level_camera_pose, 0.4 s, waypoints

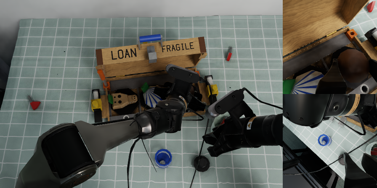R 149 684 173, -45 87 19, 74 25 62, 23. L 102 798 334, 26 76 60, 92 -1 -40, 58. Camera 849, -3 93 38, 100 3 0
R537671293455587519574525562023 L525700333526576560592499460058

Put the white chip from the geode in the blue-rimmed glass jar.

R537671294455587519574525562022 L525700333525576560592500461076
